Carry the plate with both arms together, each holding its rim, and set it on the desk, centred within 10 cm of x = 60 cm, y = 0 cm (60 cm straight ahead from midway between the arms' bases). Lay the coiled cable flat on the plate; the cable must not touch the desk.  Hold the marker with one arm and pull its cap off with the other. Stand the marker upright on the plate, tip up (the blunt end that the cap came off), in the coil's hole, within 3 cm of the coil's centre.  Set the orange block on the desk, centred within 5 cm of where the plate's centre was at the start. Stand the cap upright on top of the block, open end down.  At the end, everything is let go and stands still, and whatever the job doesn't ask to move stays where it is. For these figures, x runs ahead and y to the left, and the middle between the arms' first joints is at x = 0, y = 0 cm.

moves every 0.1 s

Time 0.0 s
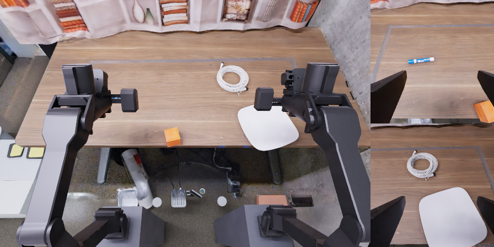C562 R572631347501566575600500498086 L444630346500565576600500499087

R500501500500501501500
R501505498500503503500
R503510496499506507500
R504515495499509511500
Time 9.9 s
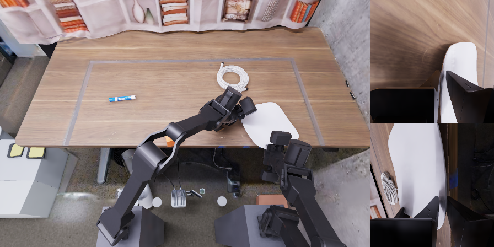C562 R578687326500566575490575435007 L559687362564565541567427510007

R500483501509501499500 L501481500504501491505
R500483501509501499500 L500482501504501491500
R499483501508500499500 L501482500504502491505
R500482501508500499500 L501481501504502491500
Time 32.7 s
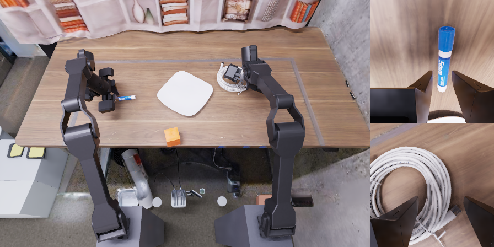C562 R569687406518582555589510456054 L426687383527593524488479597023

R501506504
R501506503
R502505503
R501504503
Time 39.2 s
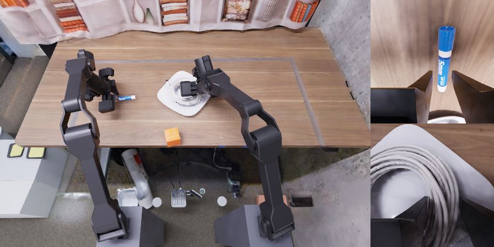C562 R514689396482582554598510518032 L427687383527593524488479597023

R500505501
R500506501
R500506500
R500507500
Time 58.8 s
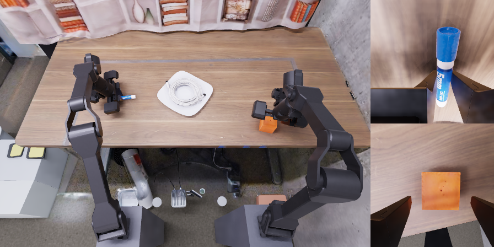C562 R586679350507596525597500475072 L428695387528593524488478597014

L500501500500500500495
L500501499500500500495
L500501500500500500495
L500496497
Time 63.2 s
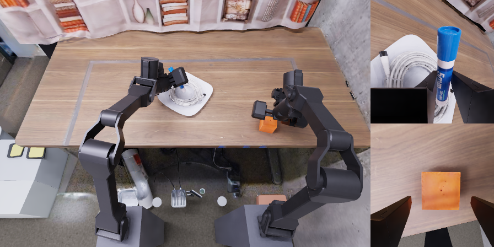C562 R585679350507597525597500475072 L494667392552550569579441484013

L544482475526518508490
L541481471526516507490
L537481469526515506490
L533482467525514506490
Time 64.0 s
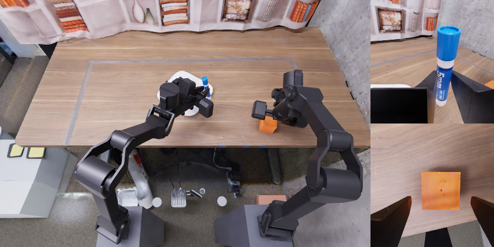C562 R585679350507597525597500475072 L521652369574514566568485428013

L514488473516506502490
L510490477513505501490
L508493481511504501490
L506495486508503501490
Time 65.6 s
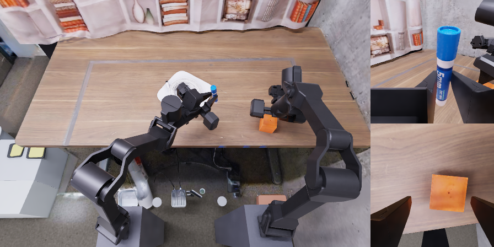C562 R582675353503596527599500487072 L526646359579503562562502421013

R469475514503475499500
R463470515504470499500
R458466513506466499500
R454463510507463499500
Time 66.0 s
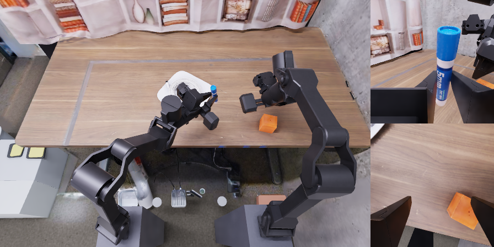C562 R566663359491594532596500529072 L526647359579503562562502421013

R451461506508462498500
R449460502509461498500
R450461497509462498500
R452461493510463498500
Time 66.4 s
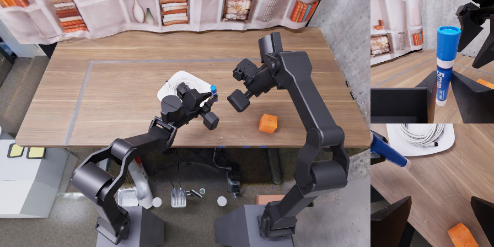C562 R546647360474590534567492574072 L526647359579503562562502421013

R455463490510465499500
R460468488510468499500
R466472487509473499500
R472477487508478499500
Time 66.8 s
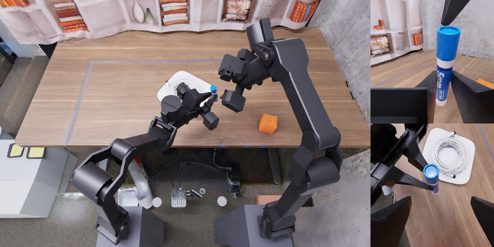C562 R530634355460586531532481593072 L526647359579503562562502421013

R480483490506484500500
R489491494504490500500
R495497498501496500500
hold
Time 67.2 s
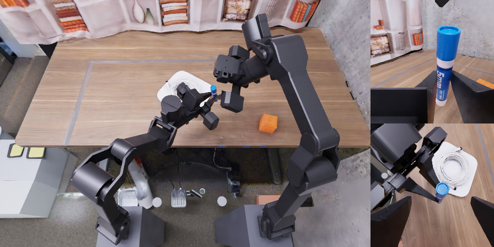C562 R526631353456585530520477595072 L526647359579503562562502421013

hold
hold
hold
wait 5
R499503501500500500461
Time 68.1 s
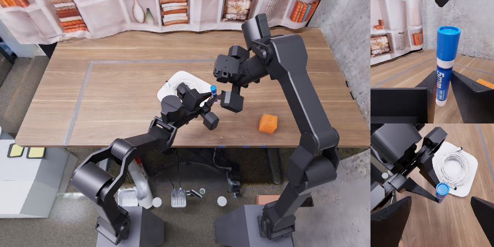C562 R526631353456585529520477595064 L526647359579503562562502421013

R497506502500500500461
R496507503500500500475
R496507503
R497505503501500500508
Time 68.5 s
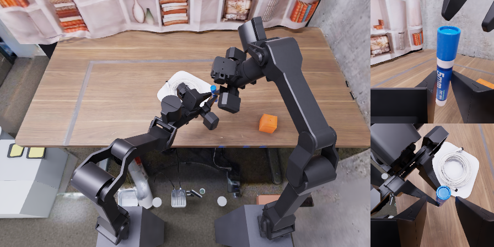C562 R524634354455585529520478595033 L526647359579503562562502421013

R497506503
R498505502
R498504501
R498503502
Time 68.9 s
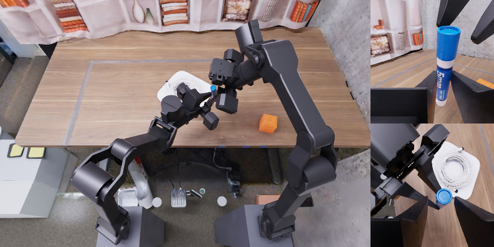C562 R523635355455584530520477595032 L526647359579503562562502421013

R498504502
R499504502
R498504502
R498504501
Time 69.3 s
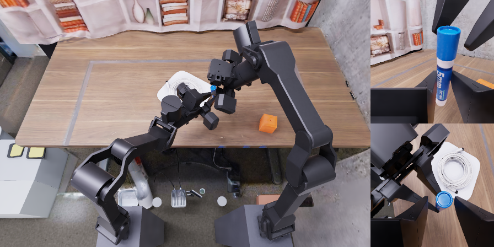C562 R522637356455584530520477595032 L526647359579503562562502421013

R499504502
R499505502
R498503502
R498504502
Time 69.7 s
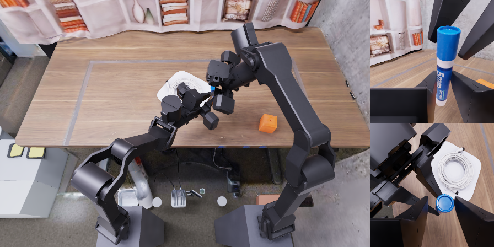C562 R521638356455584530520477595032 L526647359579503562562502421013

R499502501
R500503500
R501501500
hold
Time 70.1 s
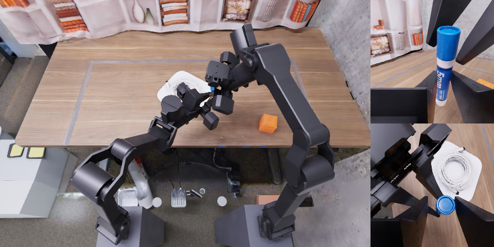C562 R521639357455585530520477595032 L526647359579503562562502421013

hold
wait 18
R499500500500500500477
R500500501500500500477
R500500501500500499490
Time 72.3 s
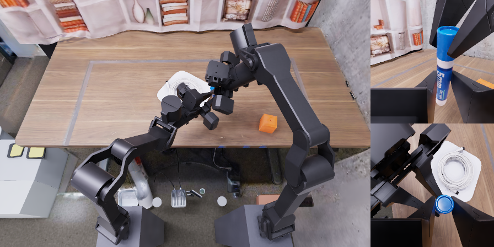C562 R521639357456585530520477595015 L526647359579503562562502421013

R500500500500500500494
R499499500500500500494
R500500500500500500494
R499495499
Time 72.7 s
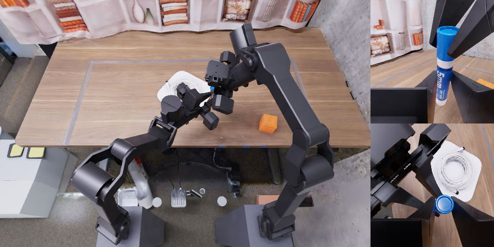C562 R521639357456585529520477595015 L526646359579503562562502421013

R498490498
R498485498
R497485496
R496483496 L500503500
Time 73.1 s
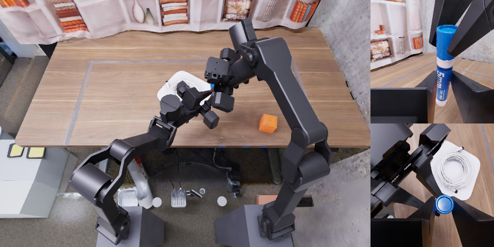C562 R521635356458586529520477595015 L526643359579500562562503421013

R495483496 L500506499
R495483495 L500507500
R496485496 L500503500
R499493499 L500497500
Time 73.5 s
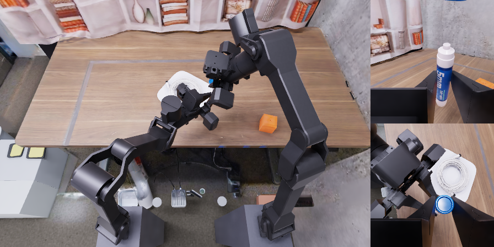C562 R519628355456585530520477595015 L526647359579503562562502421013

R500498499
hold
hold
hold
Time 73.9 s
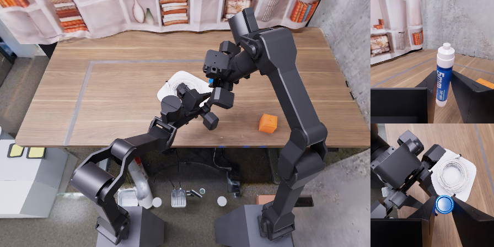C562 R519628354456585530520477595015 L526647359579503562562502421013

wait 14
R501502502499501500490
R506504505499504501490
R512508510499509501490
R518511514499513502490
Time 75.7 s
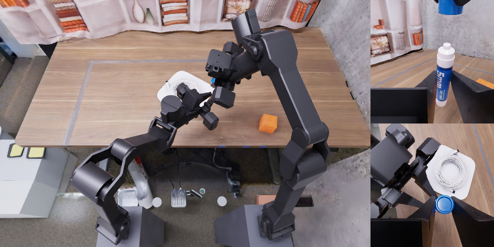C562 R522630357458585532528479594015 L526647359579503562562502421013

R525516518499517502490
R531520519499520503490
R536524518499523503490
R541526516499525504490
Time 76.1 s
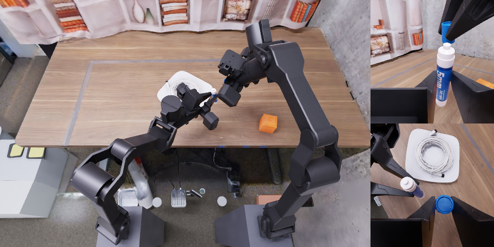C562 R535639364466584542554481582015 L526647359579503562562502421013

R545529514499527505490
R548531510500528506490
R549534505500529507490
R550535500501529507490
